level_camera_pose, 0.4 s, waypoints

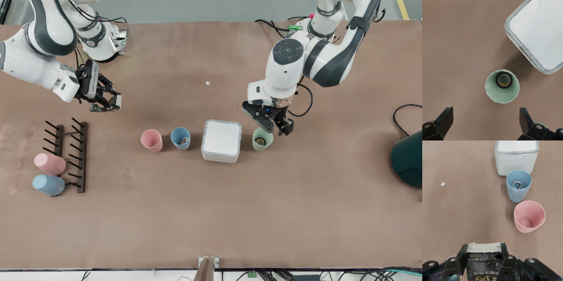R -365 819 459, 53 84 8, -2 10 -99, 43. L 200 821 356, 9 99 -11, -65 14 75, 84. Camera 1054, -2 94 35, 100 2 0
R409705365553584508498510401043 L550705339509599489435514575084

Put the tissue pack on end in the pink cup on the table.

R426705348579560513512506401003 L550705339509599489435515575085
